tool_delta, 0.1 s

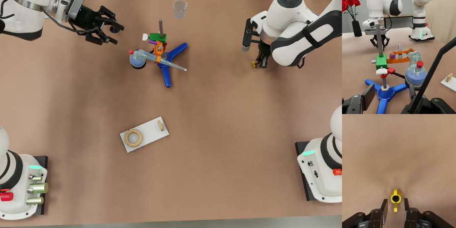R 338 1037 598, -1 100 0, 22 0 97, 31. L -201 877 623, 88 36 -30, -31 -1 -95, 61. Camera 1067, -2 94 34, 100 2 0

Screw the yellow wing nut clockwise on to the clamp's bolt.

R499500498499499500470 L500500500500500500499
